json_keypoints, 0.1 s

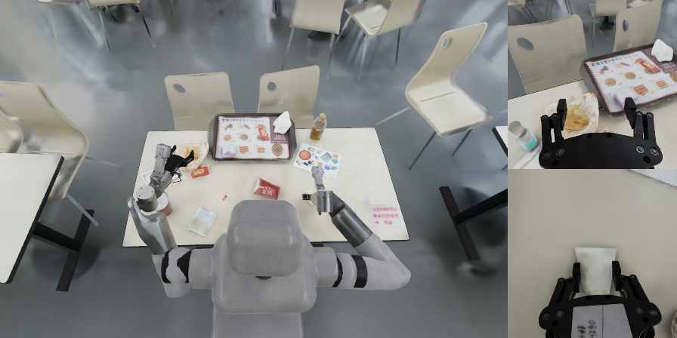R 378 -231 17, 46 1 -89, 3 -100 1, 38. L 462 316 243, 92 -28 -26, -28 -96 1, 70. Camera -111 24 1198, 46 1 -89, 2 -100 1
{"right": {"points": [323.0, -232.4, 123.4, 377.1, -202.6, 16.5, 379.1, -260.3, 17.0]}, "left": {"points": [351.3, 348.6, 274.3, 449.5, 272.5, 242.9, 475.0, 358.6, 242.2]}}

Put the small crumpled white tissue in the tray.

{"right": {"points": [340.6, -221.4, 153.7, 397.9, -208.8, 48.5, 398.9, -228.8, 48.6]}}
